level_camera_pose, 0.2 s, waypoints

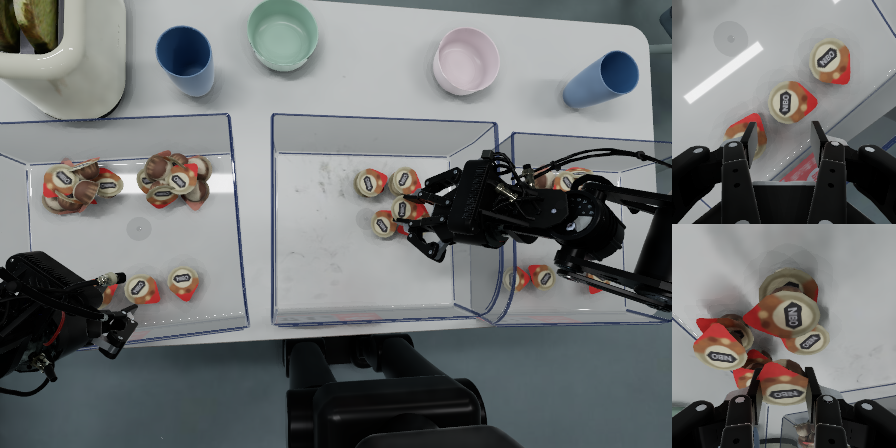R 212 630 71, -48 87 16, -33 -1 -94, 35. L -212 642 -65, 21 97 12, 82 -11 -56, 50. Camera 709, 16 98 8, 99 -16 0
R553658268452587516467499406035 L447661234521597512582489444050

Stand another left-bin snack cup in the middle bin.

R549665263452586517466499406024 L451667238521597512581489443050
